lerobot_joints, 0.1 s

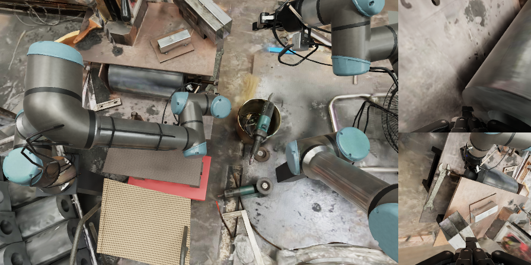R joints 98 -122 121 -123 -62 12, 338 -233 412, 43 54 -72, -22 84 50, 0. L joints 3 -52 91 -105 -55 -38, 316 -6 29, 56 37 -74, 62 42 67, 0. Camera -186 -29 1035, 31 -1 -95, -7 -100 -1
{"right_j1.pos": 98.3, "right_j2.pos": -122.2, "right_j3.pos": 120.6, "right_j4.pos": -123.1, "right_j5.pos": -61.6, "right_j6.pos": 12.1, "right_grip.pos": 0, "left_j1.pos": 3.1, "left_j2.pos": -52.2, "left_j3.pos": 91.1, "left_j4.pos": -104.6, "left_j5.pos": -55.1, "left_j6.pos": -38.3, "left_grip.pos": 0}

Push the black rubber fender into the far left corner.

{"right_j1.pos": 98.3, "right_j2.pos": -122.2, "right_j3.pos": 120.6, "right_j4.pos": -123.1, "right_j5.pos": -61.6, "right_j6.pos": 12.1, "right_grip.pos": 0, "left_j1.pos": 3.6, "left_j2.pos": -52.9, "left_j3.pos": 92.0, "left_j4.pos": -104.8, "left_j5.pos": -54.8, "left_j6.pos": -37.7, "left_grip.pos": 0}
